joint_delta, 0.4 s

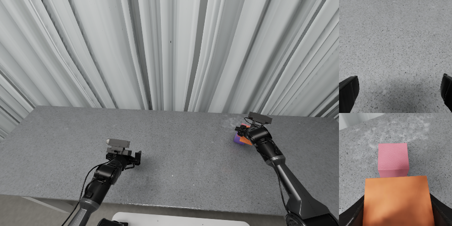R joints 11 87 -85 -33 61 50, 398 -318 194, 60 -32 -73, -45 -89 2, 56. L joints -11 57 -46 4 34 -10, 284 274 160, 76 -10 -64, -11 -99 1, 98. Camera -52 62 780, 70 4 -71, 5 -100 0

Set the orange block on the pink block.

R425613374549471421485 L500500500500500500501
